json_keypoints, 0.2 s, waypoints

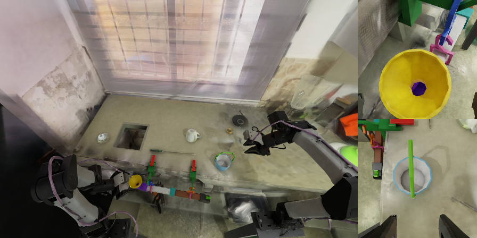R 278 -278 207, 13 60 -79, 98 -17 3, 35. L 216 333 -16, 28 -73 -63, -94 -33 -4, 89. Camera -79 64 875, 64 -3 -77, -4 -100 0
{"right": {"points": [263.0, -350.5, 301.7, 251.1, -273.8, 206.2, 305.1, -283.2, 207.7]}, "left": {"points": [182.8, 420.3, 59.2, 164.3, 315.1, -18.0, 267.4, 350.6, -14.0]}}

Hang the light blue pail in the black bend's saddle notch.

{"right": {"points": [264.2, -347.2, 302.5, 247.5, -266.6, 210.8, 302.3, -274.2, 210.9]}, "left": {"points": [183.0, 420.4, 59.3, 164.4, 315.1, -18.0, 267.9, 350.7, -13.8]}}
